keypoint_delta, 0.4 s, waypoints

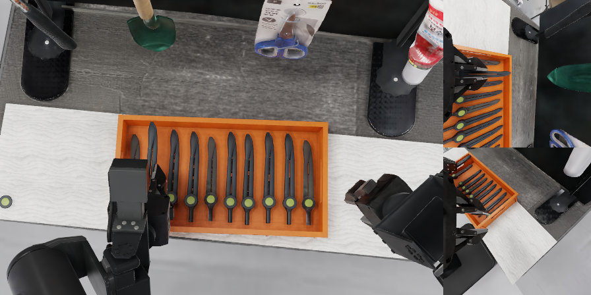R 197 825 93, -17 97 19, 66 25 -70, 31. L -109 881 142, 3 70 71, 100 0 -4, 13. Camera 950, 0 98 21, 100 0 0

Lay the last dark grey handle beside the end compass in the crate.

R502501499496499499496499499 L499517500487500500513500500
